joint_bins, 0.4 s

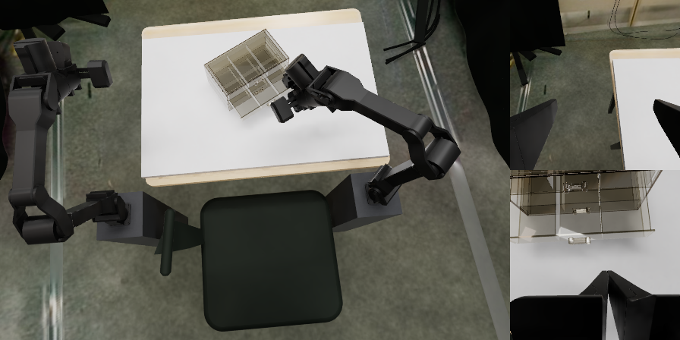R joints 45 87 71 -47 8 16, 272 -160 146, 41 22 -88, 46 -89 -1, 0. L joints 0 69 73 -45 0 1, 347 399 266, 75 -1 -66, -2 -100 -1, 86. Camera -163 -15 1014, 26 -1 -97, -8 -100 -1

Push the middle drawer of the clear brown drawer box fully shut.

132 132 128 129 129 131 0 128 128 128 128 128 128 255
